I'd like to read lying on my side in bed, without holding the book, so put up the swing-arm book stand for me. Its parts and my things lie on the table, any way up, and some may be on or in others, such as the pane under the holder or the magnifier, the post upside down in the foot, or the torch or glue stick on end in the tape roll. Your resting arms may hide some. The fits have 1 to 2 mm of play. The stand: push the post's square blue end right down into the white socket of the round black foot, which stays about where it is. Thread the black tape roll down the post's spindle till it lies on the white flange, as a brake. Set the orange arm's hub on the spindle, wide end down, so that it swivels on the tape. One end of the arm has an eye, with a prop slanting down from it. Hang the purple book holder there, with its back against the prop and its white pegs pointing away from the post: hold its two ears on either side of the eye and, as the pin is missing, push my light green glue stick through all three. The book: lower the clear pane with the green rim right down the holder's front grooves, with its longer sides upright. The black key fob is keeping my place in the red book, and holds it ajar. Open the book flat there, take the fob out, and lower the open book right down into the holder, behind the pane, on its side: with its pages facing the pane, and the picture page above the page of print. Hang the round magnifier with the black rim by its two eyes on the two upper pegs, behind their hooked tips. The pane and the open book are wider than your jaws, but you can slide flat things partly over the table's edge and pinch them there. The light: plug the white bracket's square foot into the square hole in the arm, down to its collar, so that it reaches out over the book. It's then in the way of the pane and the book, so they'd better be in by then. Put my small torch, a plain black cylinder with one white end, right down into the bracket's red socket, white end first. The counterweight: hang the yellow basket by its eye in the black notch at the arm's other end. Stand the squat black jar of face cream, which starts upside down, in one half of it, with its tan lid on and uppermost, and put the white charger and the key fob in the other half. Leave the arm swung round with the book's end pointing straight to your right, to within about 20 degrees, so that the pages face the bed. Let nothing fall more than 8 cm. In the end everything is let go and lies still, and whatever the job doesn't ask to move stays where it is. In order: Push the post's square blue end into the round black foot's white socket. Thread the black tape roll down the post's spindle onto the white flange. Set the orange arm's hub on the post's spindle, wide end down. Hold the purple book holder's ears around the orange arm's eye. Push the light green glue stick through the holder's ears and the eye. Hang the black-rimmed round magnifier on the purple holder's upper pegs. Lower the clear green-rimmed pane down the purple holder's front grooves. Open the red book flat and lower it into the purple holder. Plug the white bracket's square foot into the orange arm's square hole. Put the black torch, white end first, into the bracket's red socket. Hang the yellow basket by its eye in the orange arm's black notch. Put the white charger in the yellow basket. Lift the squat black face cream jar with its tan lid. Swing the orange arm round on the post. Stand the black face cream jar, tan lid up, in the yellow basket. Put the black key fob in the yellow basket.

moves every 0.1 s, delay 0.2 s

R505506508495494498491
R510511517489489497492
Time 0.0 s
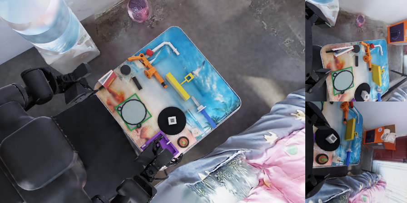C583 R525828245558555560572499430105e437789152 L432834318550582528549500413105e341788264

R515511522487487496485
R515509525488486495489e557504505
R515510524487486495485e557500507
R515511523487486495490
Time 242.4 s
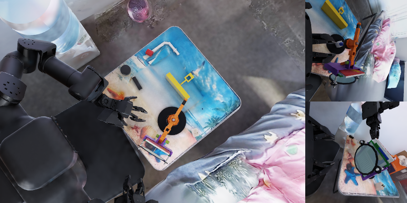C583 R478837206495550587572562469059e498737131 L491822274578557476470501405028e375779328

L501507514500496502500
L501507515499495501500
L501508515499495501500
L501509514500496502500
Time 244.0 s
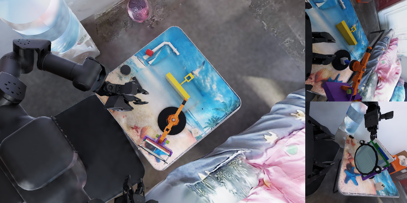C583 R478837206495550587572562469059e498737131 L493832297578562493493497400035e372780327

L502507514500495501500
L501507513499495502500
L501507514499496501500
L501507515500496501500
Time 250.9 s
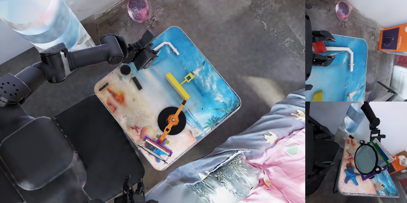C583 R478837206495550587572562469059e498737131 L503866365553577536562494422040e403782319

L503508504
L504508504
L504508503
L502505502
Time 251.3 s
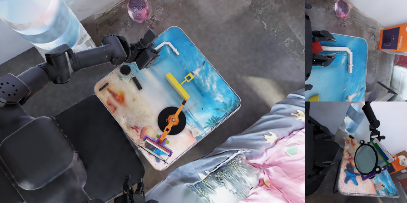C583 R478837206495550587572562469059e498737131 L505869366553577536562494422040e408781318

L500502501
hold
L500500500501501500460
L500500500501501500460
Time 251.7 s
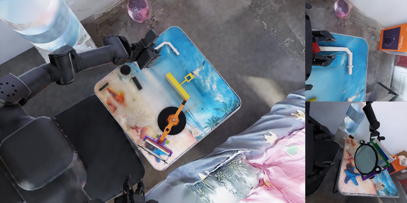C583 R478837206495550587572562469059e498737131 L505870367553577536562494422040e411780317

L500500499500500500473
L500501499500500500489
L500501499500500500489
L499501500500500500489
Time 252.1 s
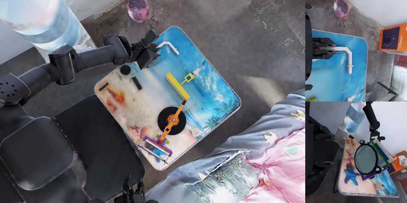C583 R478837206495550587572562469059e498737131 L506870367553577536562494422012e410780317

L500495499
L500489499
L500490500
L500490499
L499489499
L500486499
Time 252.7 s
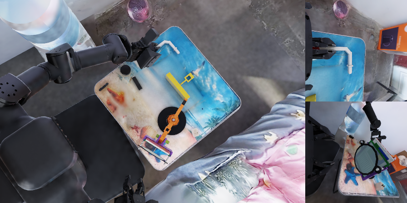C583 R478837206495550587572562469059e498737131 L506866367553577536562495422012e408780319

L501490499
L500497499
hold
L498501500
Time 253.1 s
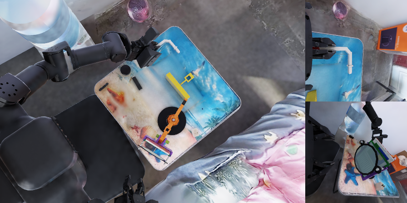C583 R478837206495550587572562469059e498737131 L506862367553576536562494422012e405780320

hold
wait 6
R501496503501497499500 L501496496503502501490
R503492506502494498500 L503492491505505502490
R506489509503493497500 L505490487506506503490
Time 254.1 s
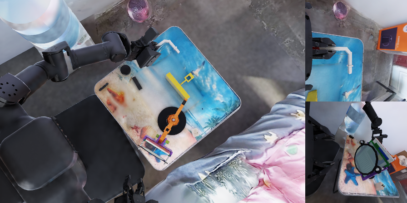C583 R478837207492549587573562472059e497736130 L506861366553576537561497421012e404781320

R506488510503493497500 L504490488506506503490
R505489509503493498500 L504491489505505502490
R506490508503494498500 L503492490505505502490
R506490508503494497500 L503492488505506503490
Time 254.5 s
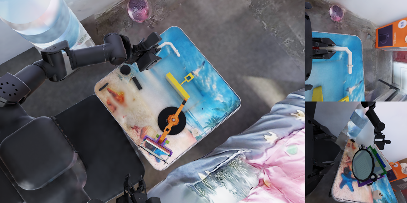C583 R479833210484546587577561482059e497733129 L507857362553575540555505417012e403781321

R505489508502493497500 L502491488505505503490
R506489508502493498500 L503490488505505502490
R507489509503493497500 L504489488505506502490
R505492507502495497500 L502493490504504502490
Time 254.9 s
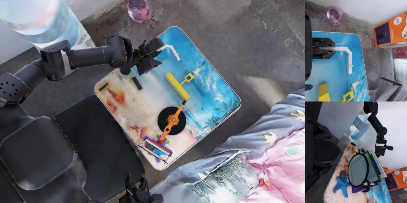C583 R480829212478545587580559490059e496731129 L508854358553574541550512414012e402781321

R504493507501496498495 L502493491504504501490
R504492507502495498495 L502491490505504501490
R505490509502494498500 L501491487505505502490
R505490508501494498500 L501491486504505502490
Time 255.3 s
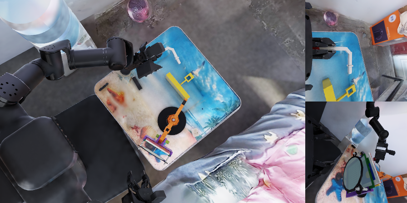C583 R481826214473543586582557498056e496729128 L508851355553573543544519412012e401781322

R506490509502494497500 L501491488504505502490
R505490508502494497500 L502491488505505502490
R505491508501494498500 L502491488505505502490
R506491508501494498500 L502490488504505501490
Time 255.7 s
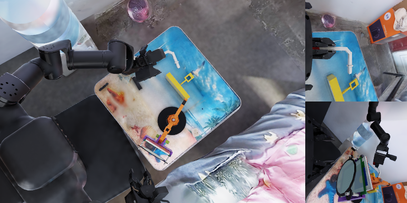C583 R482823217466543584583555506055e495728128 L508848350553573544538526411012e400781323

R506491509501494497500 L501489488505505501490
R505491509501494497500 L501490488505505501490
R505490509501494497500 L501490487504505501490
R506490508501494497500 L500490488505504501490
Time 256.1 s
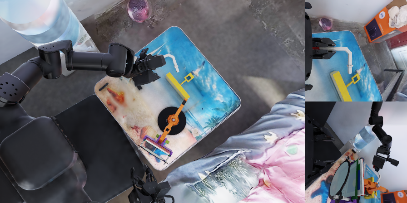C583 R484820220459543580584552514055e496727128 L508844344555571544531532410012e399781323

R505493506501496498500 L501492491504503501490
R505493507501496498494 L501493490503504501490
R504493508501494498494 L501492489504504501490
R505491510501494497500 L501490487505505501490
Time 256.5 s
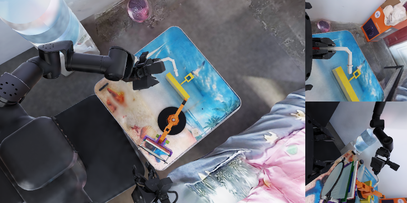C583 R485818222456544578584551519053e496727128 L507841340555570545526537411012e399781323

R505491509500494497500 L500490487504505501490
R505491509500494498500 L500490488504505501490
R506491510501494497500 L500490488505505501490
R505493508501496498500 L501493490504504500490
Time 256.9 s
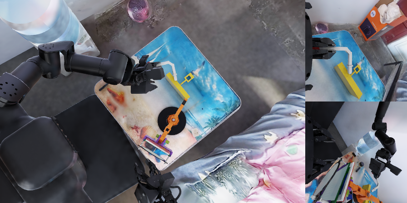C583 R487815225450545574583548527049e497727129 L507838336557568546520542412012e398780324

R504493508501495498500 L501493490503504500490
R505493509500494498500 L499492490504504501490
R507492511500494497500 L499491487505505501490
R507491511500494497500 L500491487505505500490
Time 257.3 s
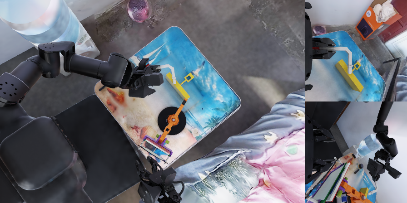C583 R488812228446546570582546533049e499727130 L506835331559567546515547413012e398780324

R507491511500494497500 L500491487505505500490
R507492511500494497500 L499491488505505501490
R504495507500496498500 L500494492503503500490
R505495508500496498493 L500494492503503500490
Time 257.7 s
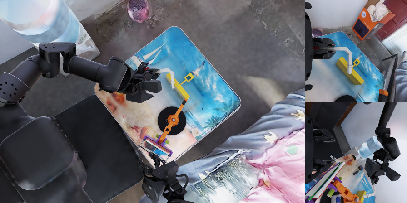C583 R490809232442549565581544539049e501728133 L505832326561564546508553416012e398780324

R506495510499494497493 L499493490504505500490
R509493513500493496495 L499492486505506501490
R509492513500493497500 L499491487506506501490e501501498
R509493512500493497500 L499491486505506500490
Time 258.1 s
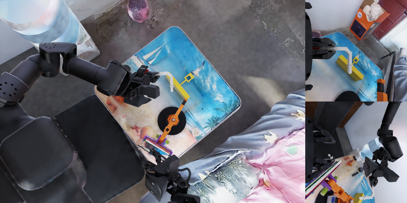C583 R493807236438551559578542546043e505730136 L504830322563562546502558419012e398780324

R507494511500495497500 L499494487503504500490
R507495511499495497495 L498496488504504501490
R507496512499494497495 L498495488505505500490
R509495514500493497500 L499493486505506500490
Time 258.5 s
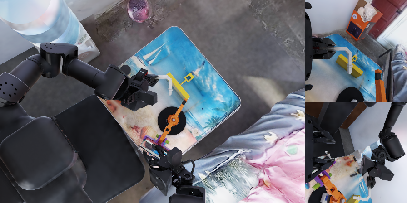C583 R495805239435554554576540551041e508731140 L504828318565560546498563422012e399780324

R509495513499493497500 L498493488505506500490
R509495514499493497500 L499492488505506500490
R507496512500495497500 L499494490504504500490e506493506
R507497512500495497500 L499494491505504500490e507492506
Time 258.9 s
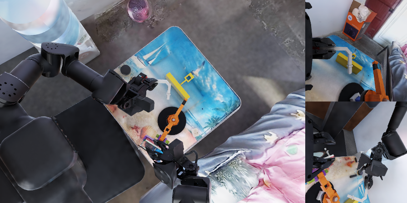C583 R497804244432557546572538558038e512732146 L502825313569557545491567427012e399779325

R507498512499494497500 L499494491506505501490
R508498514499493497500e509509518 L498495489506506501490
R508498514499493497500e508509518 L499493488505506500490
R507499515499494498500 L499493488505506500490
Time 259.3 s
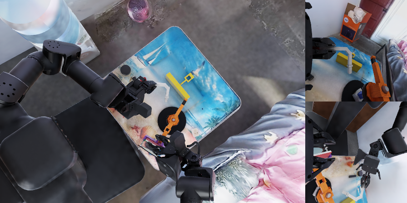C583 R500803249430560539567536565038e516734153 L501823309571555544485573433012e401777326

R505500511499496498500 L500495491504504499490
R506500511499495497500 L500495491504504500490e508491506
R507500512499494497500 L499495490505505500490e509489507
R507500515499493497500 L500493491506506500490
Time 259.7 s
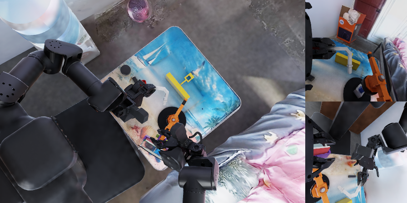C583 R502803253429563533564536568038e519736160 L500822305573553543482576437012e403776327

R507501514499494497500 L498495489506506500490
R507501514499494497500 L499494489506506500490
R506501510499495498500 L500496492504504500490
R505501511499495497500 L500496493504504500490e509490505
